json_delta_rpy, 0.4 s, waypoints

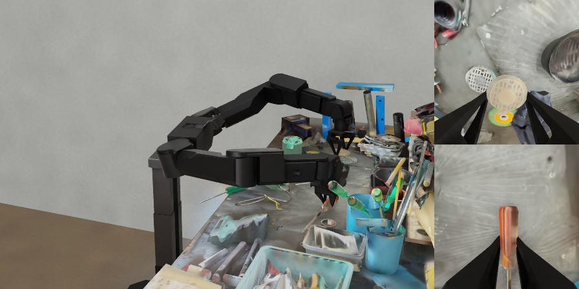R 646 -217 21, 8 29 -95, 94 -35 -3, 25. L 678 183 61, 6 -4 -100, -53 -85 0, 64. Base. Camera 641 -1828 800, -22 91 -34, 97 23 0

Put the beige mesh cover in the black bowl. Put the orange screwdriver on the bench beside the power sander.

{"right": {"position": {"x": 3.0, "y": -1.1, "z": 28.2}, "rotation": {"roll": 0.0, "pitch": -1.1, "yaw": -0.2}, "grip": 0.20}, "left": {"position": {"x": -10.6, "y": -52.1, "z": 3.6}, "rotation": {"roll": 2.0, "pitch": 2.7, "yaw": 1.2}, "grip": 0.60}}
